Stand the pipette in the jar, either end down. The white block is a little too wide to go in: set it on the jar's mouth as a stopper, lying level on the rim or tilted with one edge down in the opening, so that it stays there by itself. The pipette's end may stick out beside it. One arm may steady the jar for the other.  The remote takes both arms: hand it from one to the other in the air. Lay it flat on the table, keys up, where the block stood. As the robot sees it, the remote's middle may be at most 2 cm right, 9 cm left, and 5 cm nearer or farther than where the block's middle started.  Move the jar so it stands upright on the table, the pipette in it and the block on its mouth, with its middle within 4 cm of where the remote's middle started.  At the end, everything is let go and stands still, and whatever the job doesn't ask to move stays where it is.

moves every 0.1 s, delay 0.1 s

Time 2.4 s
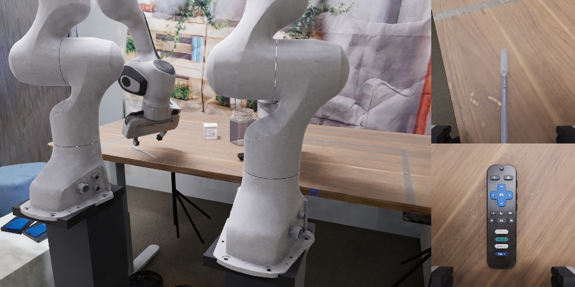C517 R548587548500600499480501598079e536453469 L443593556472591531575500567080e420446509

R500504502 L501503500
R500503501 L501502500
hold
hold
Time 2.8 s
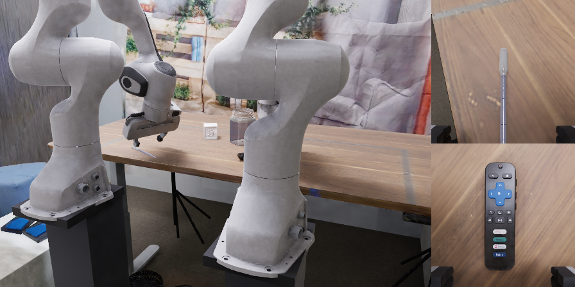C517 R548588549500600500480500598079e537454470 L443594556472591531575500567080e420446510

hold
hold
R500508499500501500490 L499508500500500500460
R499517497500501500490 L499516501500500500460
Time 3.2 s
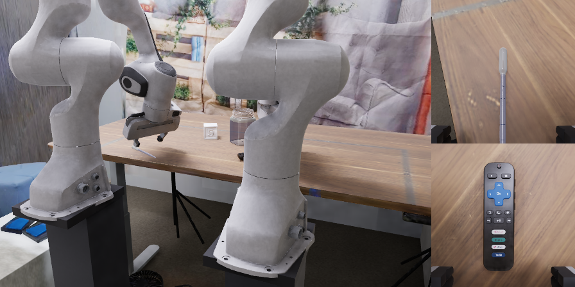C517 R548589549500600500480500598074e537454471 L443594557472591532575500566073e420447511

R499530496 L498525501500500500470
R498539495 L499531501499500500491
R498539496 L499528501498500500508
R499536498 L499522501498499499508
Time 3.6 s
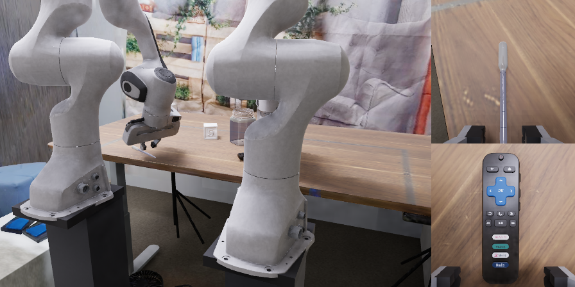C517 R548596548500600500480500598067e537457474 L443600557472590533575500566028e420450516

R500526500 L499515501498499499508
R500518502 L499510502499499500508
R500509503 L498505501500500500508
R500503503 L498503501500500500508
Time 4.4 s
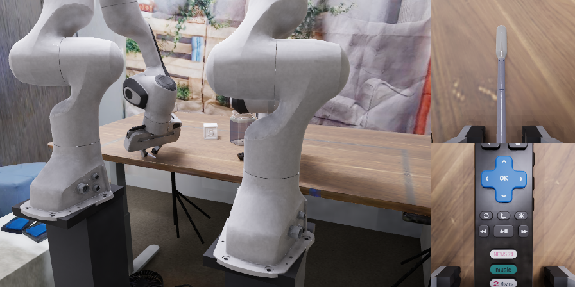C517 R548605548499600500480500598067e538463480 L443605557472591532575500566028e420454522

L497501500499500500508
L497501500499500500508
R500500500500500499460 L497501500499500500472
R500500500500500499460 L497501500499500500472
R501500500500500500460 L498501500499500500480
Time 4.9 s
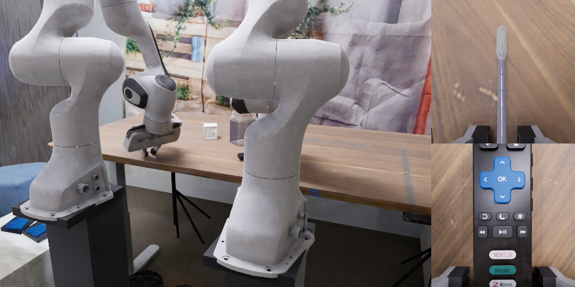C517 R548605548500600500481500598047e538463480 L443605557472590532575500566013e420454521

R501500500500500500460 L498501500499500500494
R501500500500500500460 L499501499499500500494
R500500500500500500460 L499501499499500500494
R500491500 L499491499
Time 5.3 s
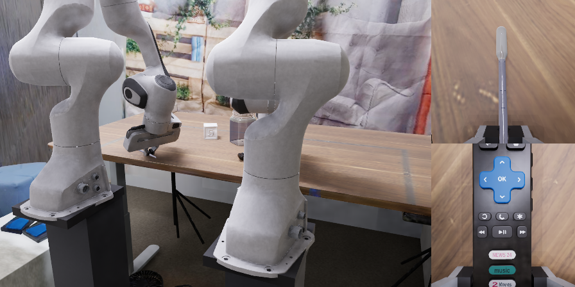C517 R548605548500600500481500598041e538463480 L443605557472590532575500566006e420454521

R500482500 L499481499
R503461498 L504459501499497500494
R506441495 L509437502499495499494
R519428483498502500490 L521419506497493495494
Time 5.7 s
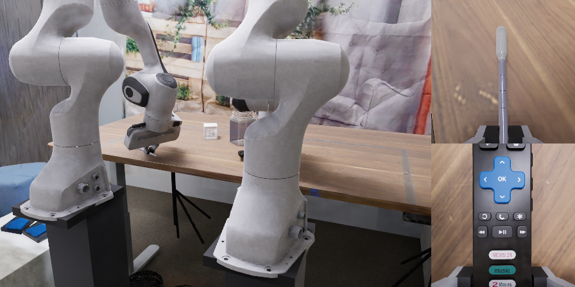C517 R548601549500600501481499598041e539461478 L443602558471591529573502568006e420452518

R531422472498504500490 L530409507495492492494
R544428459498511500490 L538408509492491488494e511462398
R552437451498516501490 L543410509489489484494e511471406
R557447446498522501490 L551412511486487480494e509479419
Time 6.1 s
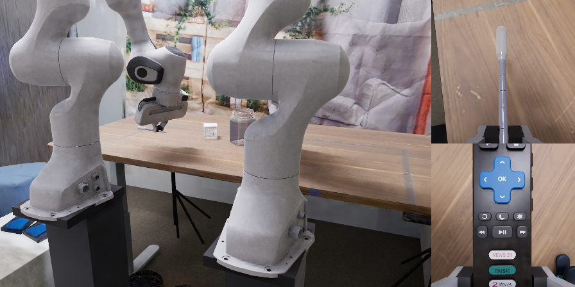C517 R559582546501600502489498599041e540451465 L452583563474594521567502575006e422443501

R556452446498527502490 L560411512483485476494e507485434
R552455448498529503490 L570411515481484472494e505490451
R549456451499529503490 L581411519480483468494e504494469
R541460457500524503490 L591417522480483465494
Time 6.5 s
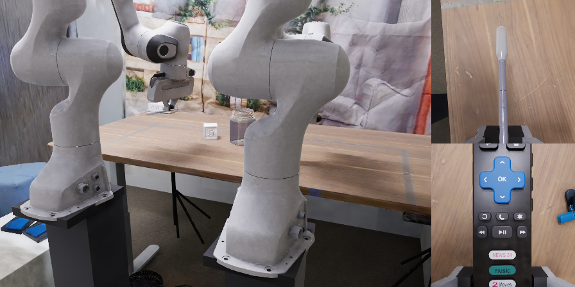C517 R580569533503600500515499599041e541444451 L463565568488599507555500583006e424439488

R533465462500520503490 L595427524481484464494
R520473470500514504490 L592445527483486466494
R510480477499510504490 L585465529485487469494
R500488484499505504490 L583484531486488471494
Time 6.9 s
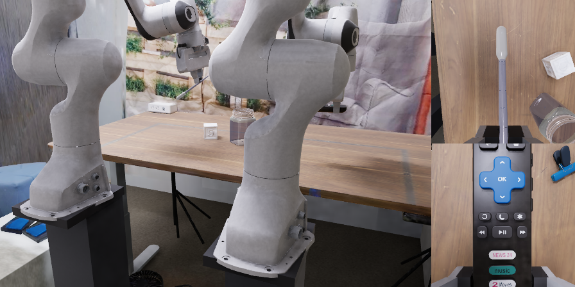C517 R594560524503600500534499594041e541441443 L490543575523597493538498592006e425439488

R493493489499503503490 L585495533487488472494
R491495492499502503490 L587501534489489473494
R490496492499501503490 L588503536492489474494
R490496493500500503490 L581503534495491477494
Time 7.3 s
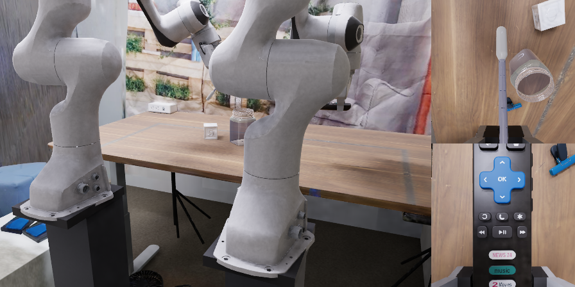C517 R595558523503600500537499593041e541440441 L513541583548586487525501597006e429444502

R490496493500500503490 L572501531497492480494
R491495494 L556499525499494485494
R493496496 L542496520500496488494
R496497498 L527493513500498492494
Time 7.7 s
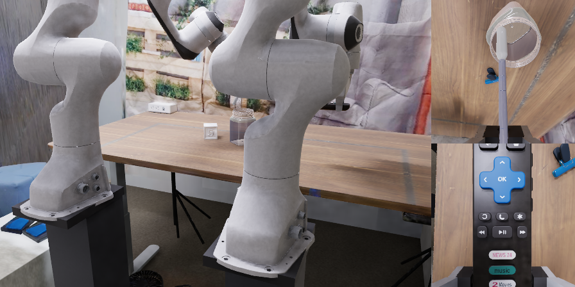C517 R594558521501600499538500593041e541440440 L532544591562577487517502598006e434452515

R498499499 L516491508501498494494
L510490505501499495494
L508490502501499496494
R502501501 L507490501501499496494
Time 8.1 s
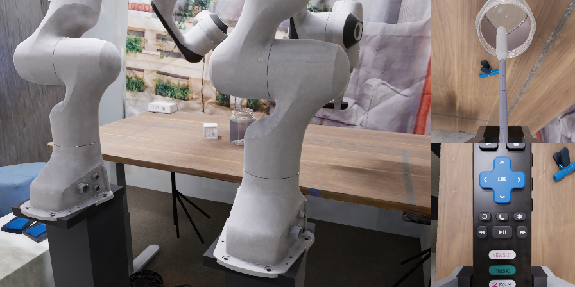C517 R593557521500600500538500593041e540439438 L536544593565575487517502599006e435455518

R502501501 L507491500501499496494
R501501502 L505492500501499497494
R501501502 L502495500
R501501502 L499497501
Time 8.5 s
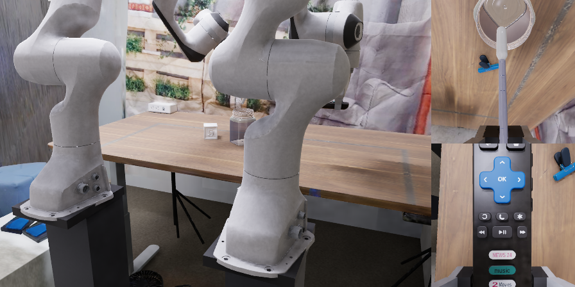C517 R593557520500600500537500593041e540439438 L538542593567573488516501599006e436454518

R501501502 L498499501
R501501502 L498499500
R501501502 L498500499
R501501502
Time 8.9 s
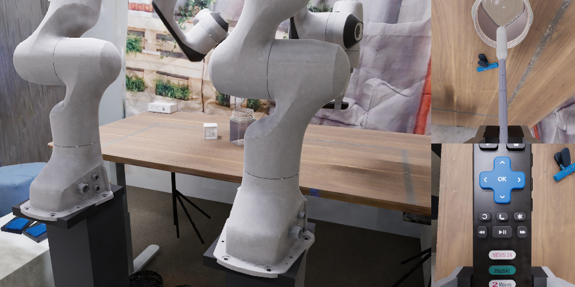C517 R593557520500600500537500593041e540439438 L538542594567573489515501599006e435454518

R501501502
R501501502
R501501502
R501501502
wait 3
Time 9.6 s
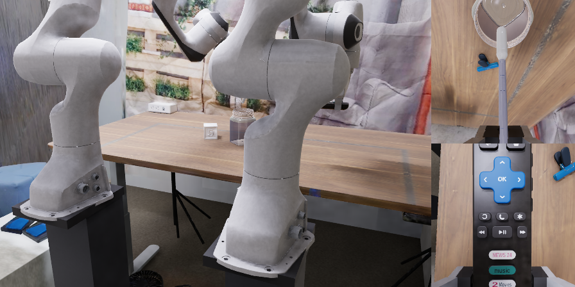C517 R593557521500600500537500593041e540439439 L538542594567573489515501599006e435454518

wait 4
L497508501
L494518501
L490534502
L488547503
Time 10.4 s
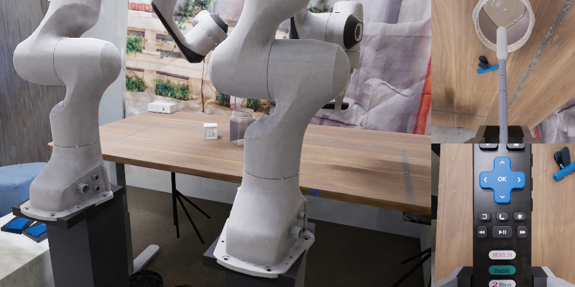C517 R593557521500600500537500593041e540439439 L536544593567573489515501599006e435455519

L489556504
L491560504
L494557505
L498552505
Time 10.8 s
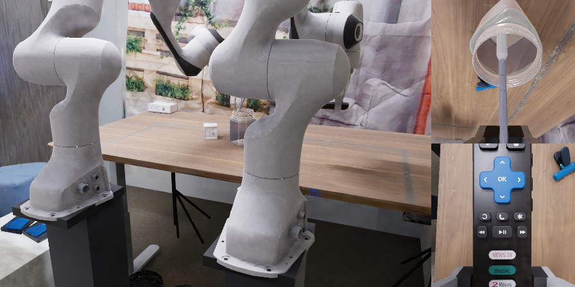C517 R593557521500600500537500593041e540439439 L531559593566574489515501599006e435458523

L501541505
L504532505
L507524505
L508519506
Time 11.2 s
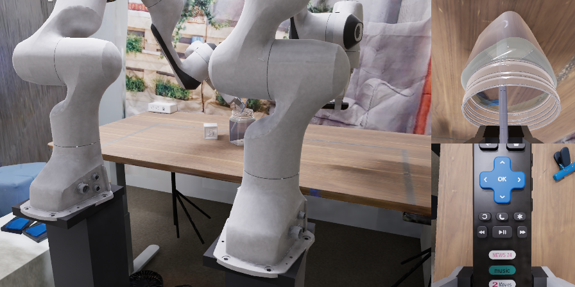C517 R593557521500600500537500593041e540439439 L529571593566574489516501599006e435464529

L508513507
L508509508
L508506508
L508504508
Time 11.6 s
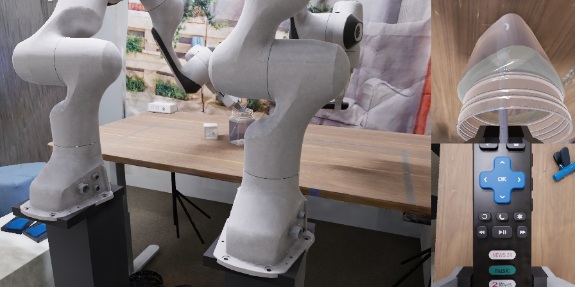C517 R593557521500600500537500593041e540439439 L529574592566574489516501599006e436465530

L507504507
L505504504
L503503502
hold
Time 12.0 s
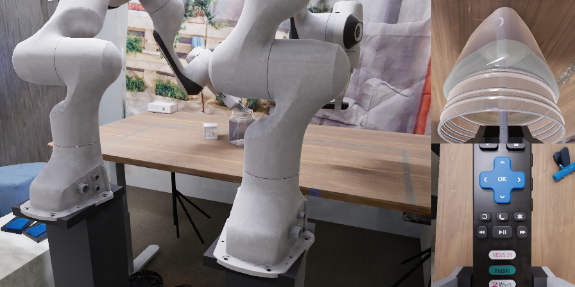C517 R593557521500600500537500593041e540439439 L530575594567573489515501599006e436467532

hold
L499498499
L499498499
L499498499
L499499499
L499499499
L499499499
L499499499
L499499499
L499499499
L499499499
L499499499
L499499499
L499499499
L499499499
L499499499
L498500498
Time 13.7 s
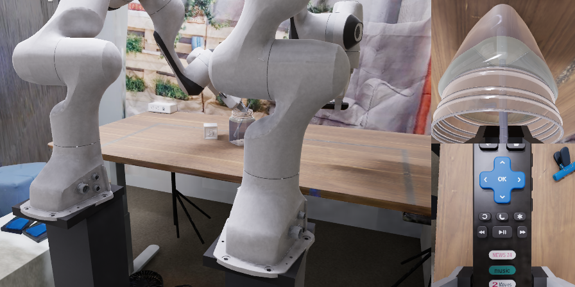C517 R593557521500600500537500593041e540439439 L531575595568573489515501599006e436468532

L498500498
L498501498500500501514
L499501499500500501511
L499500499500500500510
L499500500500500500506
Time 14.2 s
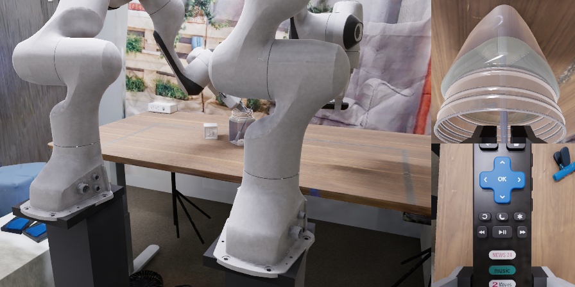C517 R593557521500600500537500593041e540439439 L531575594567573489515501599010e436468532

L499500500500500500506
L499500501500500500506
L500494501500500500506
L500488501500500500506
L499479501500500502506
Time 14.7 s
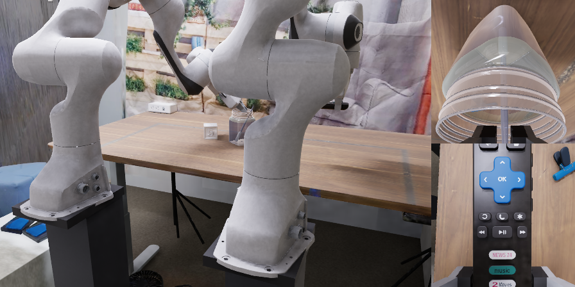C517 R593557521500600500537500593041e540439439 L531574594567573489516500599010e436467531

L499472499500500503506
L498471496501500515533
L498473492502501525533
L498479485503500533522
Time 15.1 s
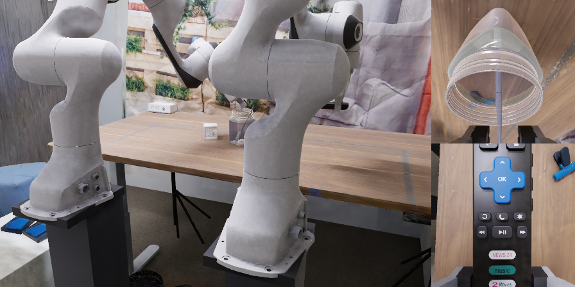C517 R593557521500600500537500593041e540439439 L530568596562578491515499599030e437463527

L500484480504500536505
L498492477504499537505
L496500478504498537505
L495505482503498533505
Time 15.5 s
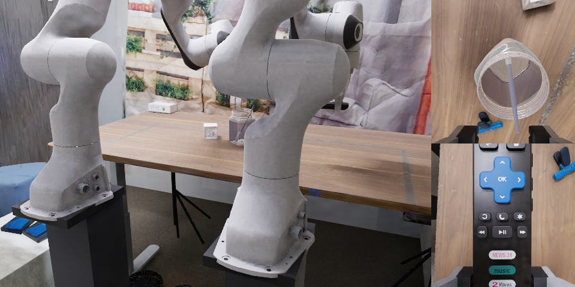C517 R593557521500600500537500593041e540439439 L530563590530595496517499598038e446458516

L496507485503498529505
L498506493502498520505
L499504499501498512505
L500503504500498506505
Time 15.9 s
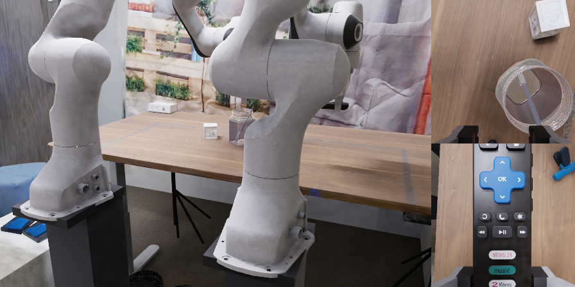C517 R593557521500600500537500593041e540439439 L529564584504600500517499599038e451457511

L500504506499499504505
L500504505499499504505
L502504504499500503505
L504504503499500503505
